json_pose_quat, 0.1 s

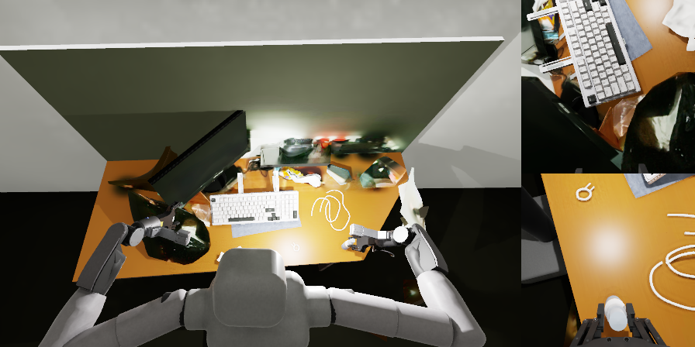R 252 -408 96, 13 47 -87, 97 -25 0, 26. L 341 318 233, 52 -31 -80, -77 24 -59, 70. Camera -8 0 1258, 46 -1 -89, -1 -100 1
{"right": {"position": [0.252, -0.408, 0.096], "rotation": [0.153, -0.766, -0.591, -0.201], "gripper": 0.026}, "left": {"position": [0.341, 0.318, 0.233], "rotation": [0.130, -0.543, 0.778, -0.290], "gripper": 0.070}}

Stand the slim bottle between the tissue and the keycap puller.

{"right": {"position": [0.252, -0.408, 0.101], "gripper": 0.017}}
